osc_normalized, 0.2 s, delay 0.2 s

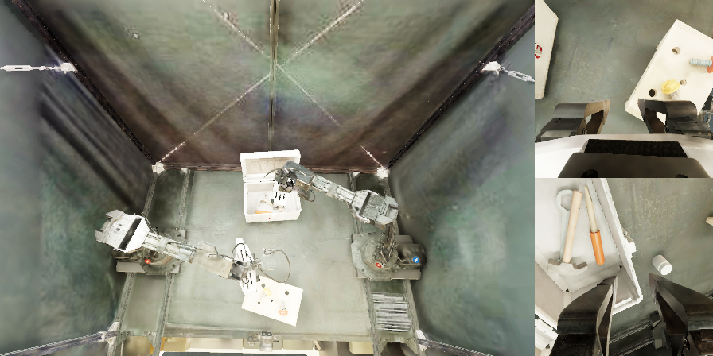R 170 -25 188, -29 15 -95, -94 14 31, 32. L -86 47 206, 9 -35 -93, -97 -25 0, 35. Camera -175 8 1137, 44 0 -90, 2 -100 1

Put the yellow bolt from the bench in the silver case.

[-0.048, -0.162, -0.005, -0.004, -0.007, -0.014, -0.20, -0.057, -0.002, -0.008, -0.023, 0.009, 0.130, -0.35]
